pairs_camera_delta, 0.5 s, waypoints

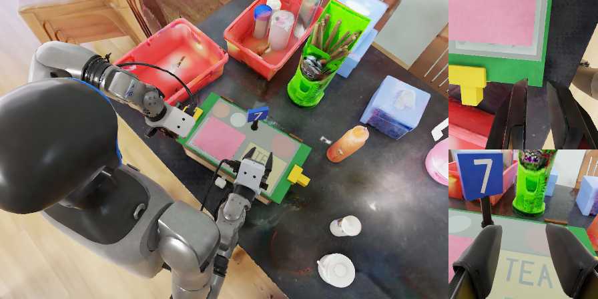R 91 8 693, 42 -81 42, 91 36 -20, 37. L -118 -41 728, 31 41 86, -50 84 -22, 15. Camera 809, -1 -35 -94

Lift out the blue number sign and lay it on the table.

R: position x=-26 y=-40 z=+41 rotation rx=+3.0 ry=-4.7 rz=-3.2 grip=-1 | L: position x=+0 y=+0 z=+0 rotation rx=+0.1 ry=+0.0 rz=+0.0 grip=-1
